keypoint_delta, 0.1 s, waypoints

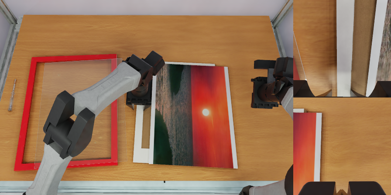R 386 779 311, 1 92 40, 100 0 -4, 0. L -16 825 318, -1 99 11, 100 2 -5, 36. Camera 843, 1 92 40, 100 -2 0

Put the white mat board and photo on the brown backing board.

R501500500500500499500500500 L503504500488500499512501498
